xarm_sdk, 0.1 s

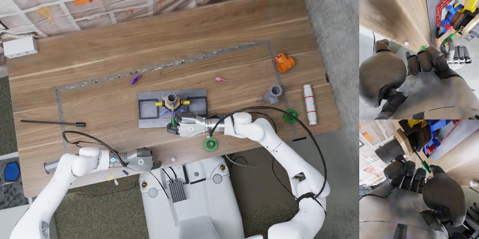R 477 8 129, 48 46 -75, -18 -78 -60, 13, tips -43 -148 236, -43 -171 236, -11 -127 172, 11 -127 167, 23 -134 139. L 347 133 98, 25 -21 -94, 0 -98 22, 54, tips -79 133 220, -78 200 222, -32 148 127, -13 151 125, 2 166 111. Camera 290 20 1384, 16 -3 -99, -21 -98 0
right.set_servo_cartesian([476.6, 7.8, 129.4, -141.2, -16.9, -26.1])
right.set_gripper_position(117)
right.move_thumb(-43.5, -147.6, 235.6)
right.move_index(-43.5, -170.7, 235.5)
right.move_middle(-10.8, -127.2, 172.5)
right.move_ring(10.7, -126.6, 166.7)
right.move_little(22.8, -133.9, 139.4)
left.set_servo_cartesian([347.1, 132.8, 98.2, 167.1, -14.2, 3.1])
left.set_gripper_position(487)
left.move_thumb(-78.7, 133.3, 220.4)
left.move_index(-78.2, 200.1, 221.9)
left.move_middle(-32.0, 147.9, 127.4)
left.move_ring(-13.1, 150.7, 125.4)
left.move_little(1.9, 165.8, 111.3)

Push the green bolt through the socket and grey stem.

right.set_servo_cartesian([482.5, 7.4, 129.4, -141.2, -16.9, -26.1])
right.set_gripper_position(0)
left.set_servo_cartesian([347.2, 132.7, 98.2, 167.1, -14.2, 3.1])
left.set_gripper_position(507)
left.move_thumb(-78.7, 133.4, 220.4)
left.move_index(-78.0, 199.6, 221.9)
left.move_ring(-13.1, 150.7, 125.3)
